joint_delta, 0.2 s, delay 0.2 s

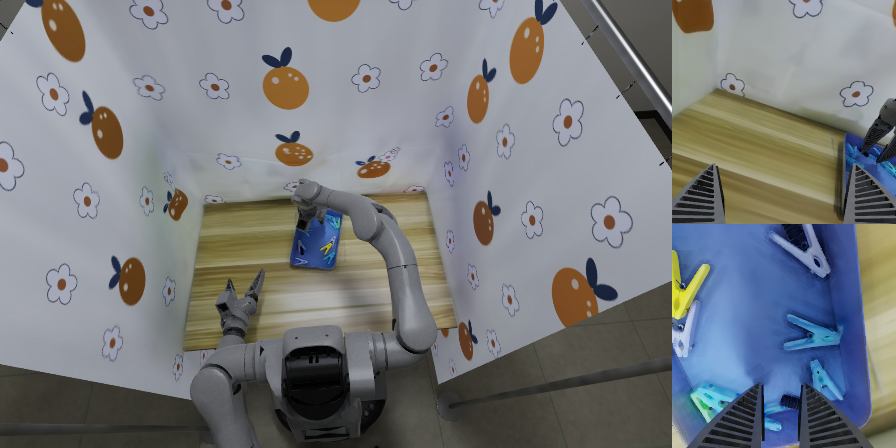R joints 31 3 -137 -59 17 6 54, 623 -6 36, 25 -9 -97, 44 89 3, 34. L joints 142 -16 -10 -167 -17 32 -12, 345 253 153, 92 -3 -40, 11 -95 31, 119. Camera -146 -44 1385, 48 -3 -88, -8 -100 -1

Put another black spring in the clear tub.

R494505498498499477494502
